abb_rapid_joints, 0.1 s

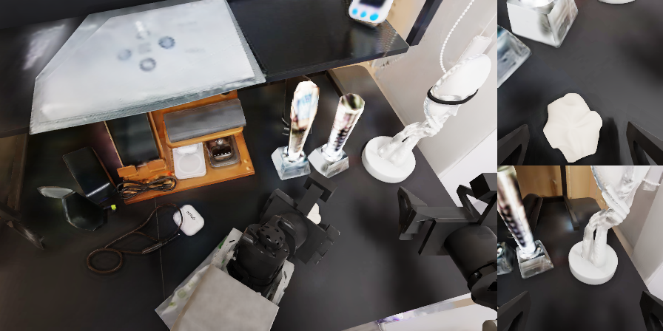R joints 31 -4 -2 125 -4 -26 0, 445 -244 146, 93 0 -38, 0 -100 2, 89. L joints -9 7 -29 -104 -9 45 16, 457 -72 29, 54 -49 -69, -66 -75 1, 82. Camera 241 43 562, 53 -1 -85, -1 -100 0
T_ROB_R: MoveAbsJ [30.7,-4.4,-1.8,125.2,-3.8,-26.5,-0.4], vmax, fine, tool0;
T_ROB_R: g_MoveTo 89.0;
T_ROB_L: MoveAbsJ [-8.8,7.2,-29.3,-103.9,-9.0,45.0,16.2], vmax, fine, tool0;
T_ROB_L: g_MoveTo 82.0;

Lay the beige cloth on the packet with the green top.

T_ROB_R: MoveAbsJ [30.7,-4.4,-1.9,125.4,-3.9,-26.7,-0.3], vmax, fine, tool0;
T_ROB_L: MoveAbsJ [-8.3,6.6,-29.3,-102.8,-9.3,44.9,15.7], vmax, fine, tool0;
T_ROB_L: g_MoveTo 81.3;
